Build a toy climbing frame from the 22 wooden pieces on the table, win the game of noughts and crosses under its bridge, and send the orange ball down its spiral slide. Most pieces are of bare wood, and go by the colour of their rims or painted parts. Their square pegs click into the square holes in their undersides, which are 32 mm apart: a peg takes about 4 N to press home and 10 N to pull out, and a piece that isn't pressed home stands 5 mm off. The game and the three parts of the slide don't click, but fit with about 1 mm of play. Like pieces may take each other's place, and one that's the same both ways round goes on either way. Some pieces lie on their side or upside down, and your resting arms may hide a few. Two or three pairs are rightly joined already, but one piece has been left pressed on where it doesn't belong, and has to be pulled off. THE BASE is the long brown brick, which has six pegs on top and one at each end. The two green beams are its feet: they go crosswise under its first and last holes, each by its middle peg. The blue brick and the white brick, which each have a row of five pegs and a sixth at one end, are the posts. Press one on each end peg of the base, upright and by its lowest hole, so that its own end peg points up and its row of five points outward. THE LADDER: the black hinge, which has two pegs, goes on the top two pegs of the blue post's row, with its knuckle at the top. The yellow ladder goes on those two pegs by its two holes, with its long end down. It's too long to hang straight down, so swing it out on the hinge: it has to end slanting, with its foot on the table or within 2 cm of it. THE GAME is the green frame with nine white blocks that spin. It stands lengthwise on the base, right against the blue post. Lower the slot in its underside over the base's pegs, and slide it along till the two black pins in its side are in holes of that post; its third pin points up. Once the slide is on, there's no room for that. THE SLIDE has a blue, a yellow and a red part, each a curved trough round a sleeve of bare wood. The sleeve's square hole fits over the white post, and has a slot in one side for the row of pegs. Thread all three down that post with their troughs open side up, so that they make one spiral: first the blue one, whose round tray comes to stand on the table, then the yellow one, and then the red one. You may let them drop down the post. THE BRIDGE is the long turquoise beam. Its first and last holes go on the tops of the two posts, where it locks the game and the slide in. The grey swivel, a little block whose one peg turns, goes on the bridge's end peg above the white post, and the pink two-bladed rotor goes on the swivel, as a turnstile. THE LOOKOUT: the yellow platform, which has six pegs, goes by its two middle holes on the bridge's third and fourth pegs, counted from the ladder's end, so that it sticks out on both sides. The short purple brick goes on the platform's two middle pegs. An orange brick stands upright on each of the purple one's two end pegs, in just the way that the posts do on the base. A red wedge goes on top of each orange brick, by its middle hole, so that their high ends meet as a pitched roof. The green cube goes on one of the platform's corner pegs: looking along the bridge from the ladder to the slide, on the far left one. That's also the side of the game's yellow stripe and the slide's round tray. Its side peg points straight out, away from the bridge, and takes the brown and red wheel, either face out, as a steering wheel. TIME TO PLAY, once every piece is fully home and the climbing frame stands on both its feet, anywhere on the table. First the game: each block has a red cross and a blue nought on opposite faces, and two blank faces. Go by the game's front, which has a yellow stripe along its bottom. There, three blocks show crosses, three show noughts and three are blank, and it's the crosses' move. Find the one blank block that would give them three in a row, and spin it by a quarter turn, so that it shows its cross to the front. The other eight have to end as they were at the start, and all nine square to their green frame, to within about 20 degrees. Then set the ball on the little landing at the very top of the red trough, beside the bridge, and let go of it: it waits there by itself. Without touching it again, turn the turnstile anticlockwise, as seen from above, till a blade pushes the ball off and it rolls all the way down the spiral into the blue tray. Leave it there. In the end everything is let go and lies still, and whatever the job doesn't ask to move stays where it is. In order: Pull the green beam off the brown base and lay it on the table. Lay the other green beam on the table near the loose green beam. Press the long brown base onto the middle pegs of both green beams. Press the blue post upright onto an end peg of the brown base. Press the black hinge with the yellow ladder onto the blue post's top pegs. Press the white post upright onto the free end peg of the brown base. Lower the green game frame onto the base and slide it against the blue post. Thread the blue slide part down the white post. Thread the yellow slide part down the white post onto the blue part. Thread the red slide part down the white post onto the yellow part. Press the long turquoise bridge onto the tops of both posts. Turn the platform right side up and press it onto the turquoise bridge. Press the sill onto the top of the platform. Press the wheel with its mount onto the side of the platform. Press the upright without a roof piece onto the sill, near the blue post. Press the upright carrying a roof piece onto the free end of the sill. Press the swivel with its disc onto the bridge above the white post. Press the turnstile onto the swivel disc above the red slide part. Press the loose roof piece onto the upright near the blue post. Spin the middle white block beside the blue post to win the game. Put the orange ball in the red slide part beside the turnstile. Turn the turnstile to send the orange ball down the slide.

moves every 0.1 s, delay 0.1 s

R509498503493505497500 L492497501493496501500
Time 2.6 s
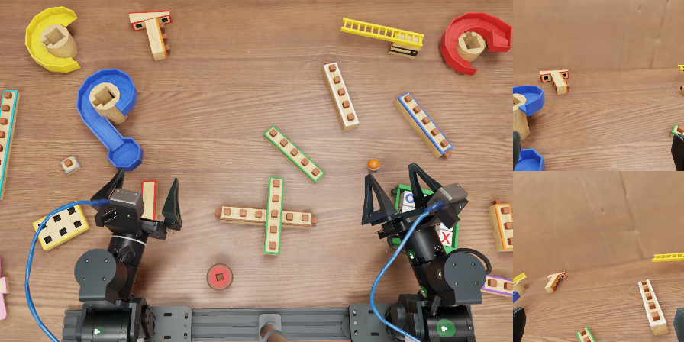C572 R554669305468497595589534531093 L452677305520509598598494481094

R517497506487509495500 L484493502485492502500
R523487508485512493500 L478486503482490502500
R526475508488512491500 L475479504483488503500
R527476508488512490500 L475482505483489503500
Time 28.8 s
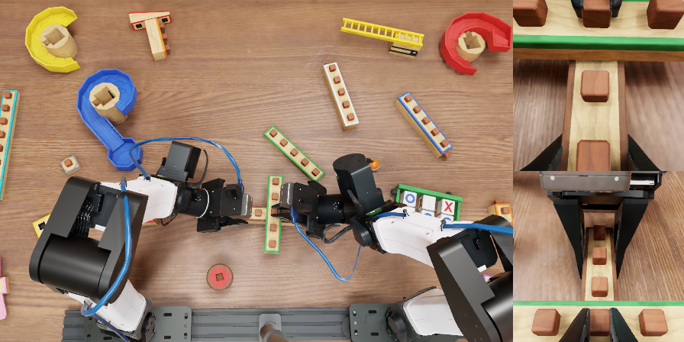C572 R507711296415552507507499600013 L494723297576565494494498400031

R485461496503489516490 L454551479494496534490
R485463495504488515490 L454552479494496535490
R485465495504488515490 L453552479494496535490
R486467495504488514490 L453553479494496535490
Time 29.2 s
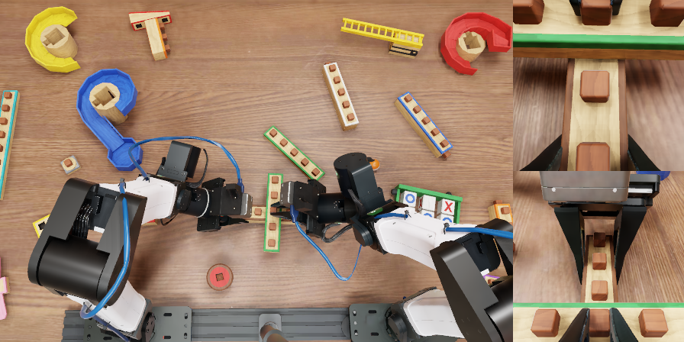C572 R506709296414550507507499600013 L494722297576565494494499400031

R487468495504489514490 L453553479494496535490
R487469495504489513490 L453554478493496535490
R487469495503489513490 L453554479494496535490
R488471494503489513490 L453554478494496536490
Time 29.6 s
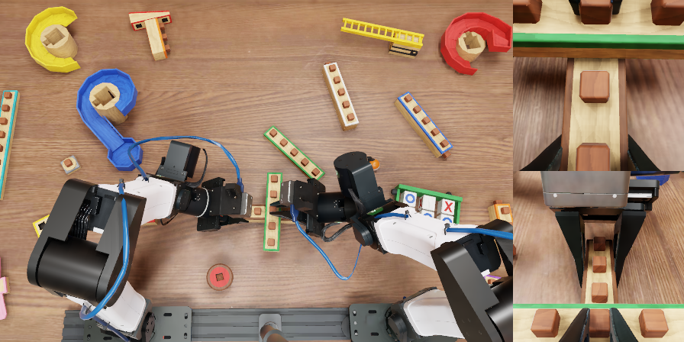C572 R506708296413549507506498600013 L494722297577564495494499400031

R489473494503489512490 L453555478493496536490
R489474493503490512490 L453555478493496536490
R489474493502490511490 L453556477493496536490
R490475493502490511490 L453556477493496536490
R490474493503490511490 L453556477493496536490
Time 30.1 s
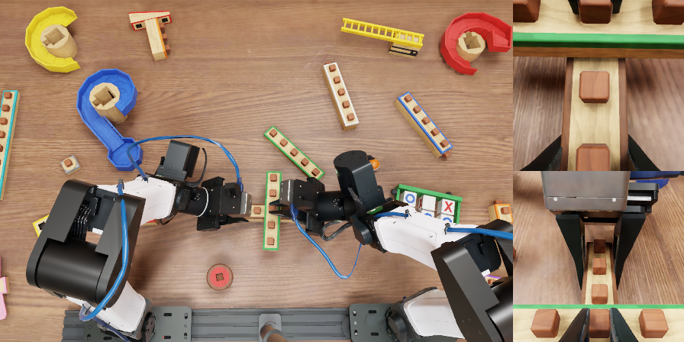C572 R505708297413549506506498600013 L494722297577564495494499400031

R490475493503490511490 L453556477493496536490
R490475493503490511490 L453556477493496536490
R500500500500500500490 L500500500500500500490
hold
R500501494 L497506496497500502490
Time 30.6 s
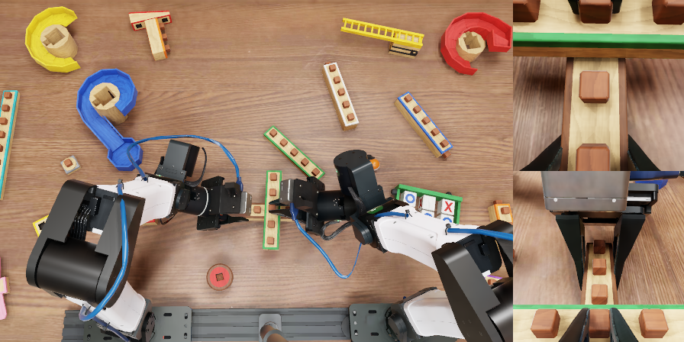C572 R505707297413548507506496600013 L494721298577564496494501400031

R501504490497499500490 L495510490495500504490
R502508489496499500490 L494511488494499505490
R504510489495499500490 L493513487493499506490
R505511487494499499490 L493513486492499506490
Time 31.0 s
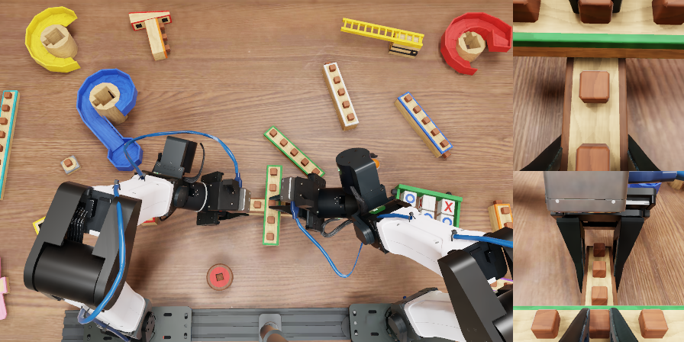C572 R505704299412547510507492599013 L494719300579562498494505400031

R504512486493499499490 L493513486492499506490
R504513486493499499490 L492513486492499506490
R504514486493498499490 L492513486492499507490
R504515486493498499490 L492513486492499506490
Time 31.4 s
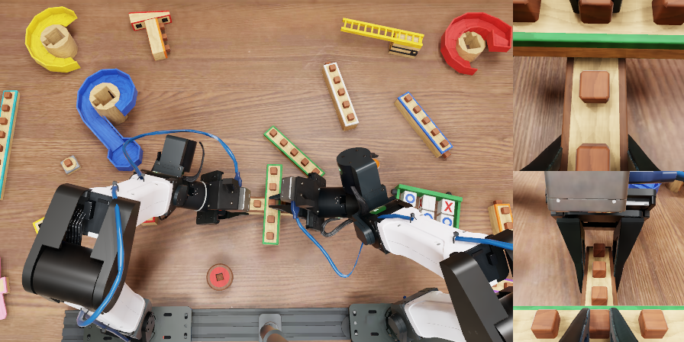C572 R505704299412547510507492599013 L494718300579562498493505400031

R504515486493498499490 L491513487492499506490
R504515486493499498490 L491512487493499506490
R504515487494499498490 L491512487493499506490
R504515487494499498490 L492512488494499506490
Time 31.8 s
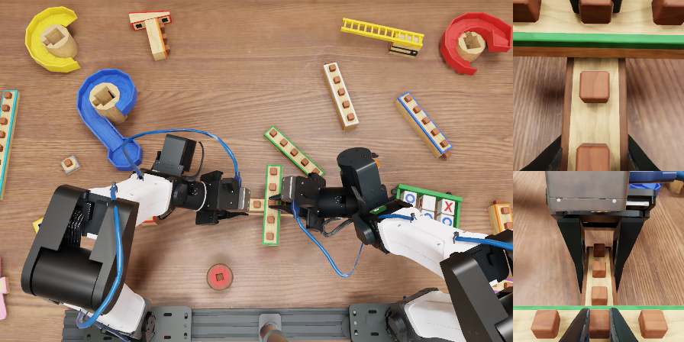C572 R505703298412546510507493599013 L494718300578562497493504400031

R504516488495499498490 L492513488494499506490
R504516488495499498490 L492513489494499506490
R504515488495499497490 L492513488494499506490
R504515489495499497490 L492513489494499506490
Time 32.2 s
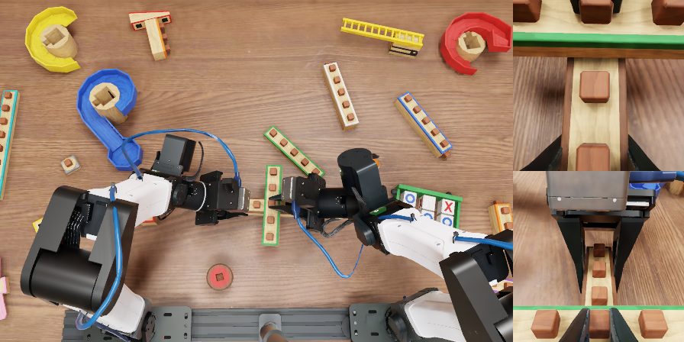C572 R505703298411545510507493599013 L494718300578562497493504400031

R504514490495499497490 L492513489494499506490
R504514490495499497490 L492513489494499506490
R504513491496499497490 L493512491495499506490
R505512493497500497490 L493512492495499505490
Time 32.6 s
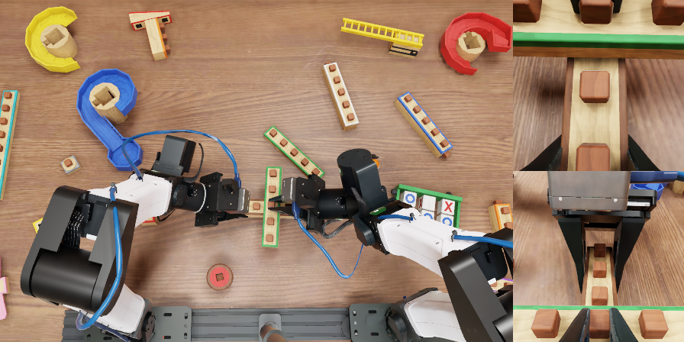C572 R505704297411545508506495600013 L494718299578562496493502400031

R505511494498500497490 L492511493496499505490
R504511496498500497490 L492511494496499505490
R503510497499501496490 L493510495497499505490
R503509498500501496490 L493509496497499505490
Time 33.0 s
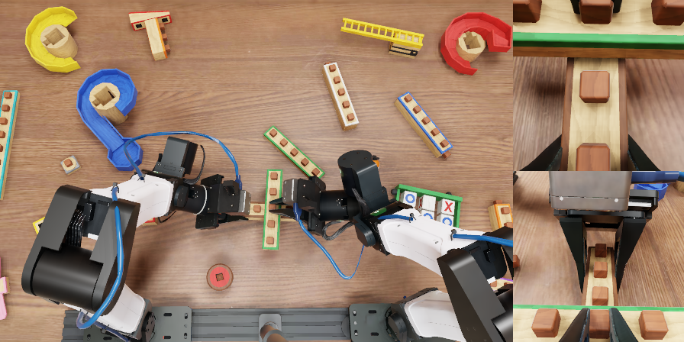C572 R505704296411544507506497600013 L494719298578563494493500400031

R503508499500501496490 L493509497498499505490
R503508499500501496490 L493509497498499505490
R503508499500501497490 L493508497498499504490
R503508500501501497490 L493507498498499504490
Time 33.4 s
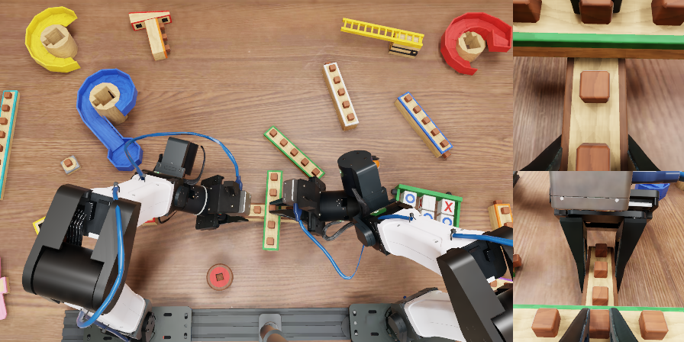C572 R505705296411545506505497600013 L494719297578563494493499400031

R503508500501501497490 L493507498498499504490
R503507500501501497490 L493507498499499504490
R503507500501501496490 L493507499499499504490
R503507500501501496490 L493507499499499504490
R503507500501501497490 L493507499499499504490
R503507500501502497490 L493507499499499504490
R504511500501501499490 L493509499499499507490
R505514500501501502490 L492512499499498510490
R506517500501501505490 L491513499499498512490
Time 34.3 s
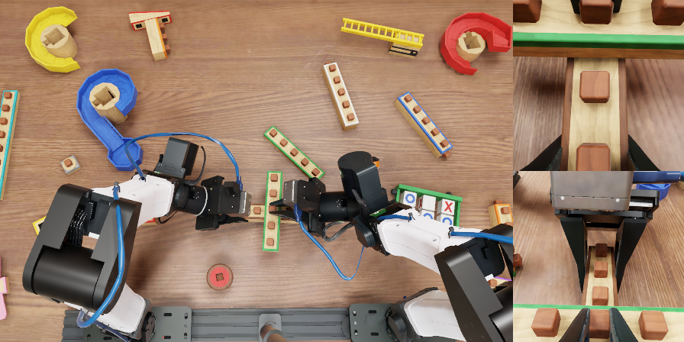C572 R505705296410543506505497600013 L494720297577564493492499400031

R506517499501501506490 L491514499499498514490
R506516499500501505490 L491512500499498513490
R506514499500501504490 L492510501499498512490
R505511500501501503490 L492508502500498510490
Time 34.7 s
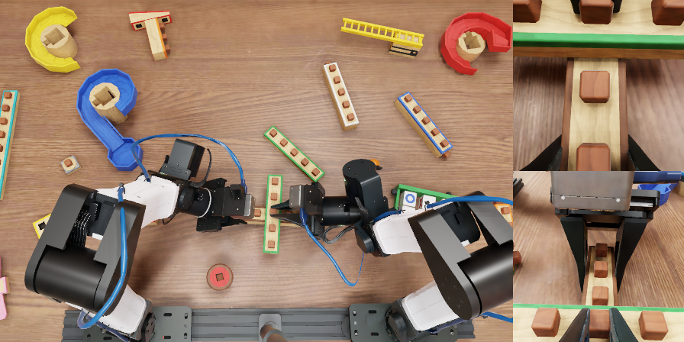C572 R506709295406535506505498600013 L493723296571571493493498400031

R505510500501501502490 L492508502500498510490
R505510501501501503490 L492507502500499510490
R505510501501502502490 L492507502500499510490
R504509500501502502490 L492507502500499509490
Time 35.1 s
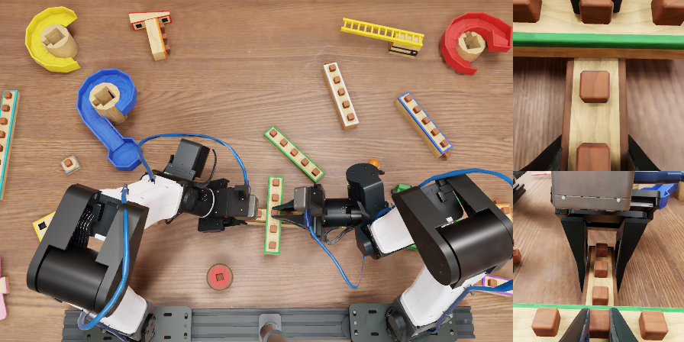C572 R507712295405530505505498600013 L493724296566574493493497400031

R504508500 L492506501500499508490
R503507500 L492506501500498507490
R503507500 L492505501500498507490
R503507500 L491506501500498507490
